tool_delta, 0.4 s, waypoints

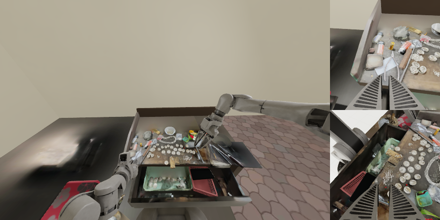R 208 548 395, -43 87 -25, -51 0 86, 26. L -214 623 336, -8 71 70, 99 0 11, 16. Base. Camera 661, -1 55 84, 100 2 0

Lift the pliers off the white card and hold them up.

R500500500500500500499 L501501530500500499500
